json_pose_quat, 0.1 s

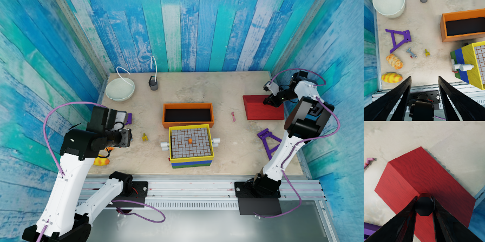R 466 -438 73, 36 32 -88, 70 -72 2, 24. L 174 274 237, 47 -5 -88, -10 -100 0, 51. Camera -108 22 852, 49 3 -87, 1 -100 -2
{"right": {"position": [0.466, -0.438, 0.073], "rotation": [0.085, -0.897, -0.365, -0.234], "gripper": 0.024}, "left": {"position": [0.174, 0.274, 0.237], "rotation": [0.014, 0.968, -0.047, 0.246], "gripper": 0.051}}

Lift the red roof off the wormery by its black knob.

{"right": {"position": [0.464, -0.436, 0.072], "rotation": [0.096, -0.894, -0.369, -0.236], "gripper": 0.000}, "left": {"position": [0.173, 0.274, 0.237], "gripper": 0.050}}
